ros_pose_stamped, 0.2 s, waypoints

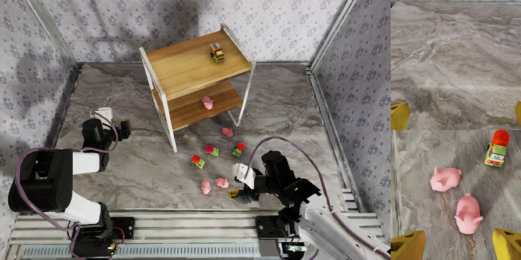R 128 -131 63, 20 74 -64, 96 -28 -2, 56. L 380 321 69, 89 2 -45, 4 -100 2, 93. Camera -112 -4 852, 50 0 -86, -1 -100 -1
right_pose: {position: {x: 0.1285, y: -0.1309, z: 0.0632}, orientation: {x: -0.728, y: -0.539, z: -0.334, w: 0.261}}
right_gripper: {position: 0.0563}
left_pose: {position: {x: 0.3795, y: 0.3209, z: 0.0690}, orientation: {x: -0.852, y: -0.021, z: -0.523, w: 0.002}}
left_gripper: {position: 0.0930}

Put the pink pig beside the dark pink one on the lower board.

right_pose: {position: {x: 0.1414, y: -0.1206, z: 0.0488}, orientation: {x: -0.742, y: -0.519, z: -0.345, w: 0.246}}
right_gripper: {position: 0.0569}
left_pose: {position: {x: 0.3796, y: 0.3209, z: 0.0692}, orientation: {x: -0.852, y: -0.021, z: -0.523, w: 0.002}}
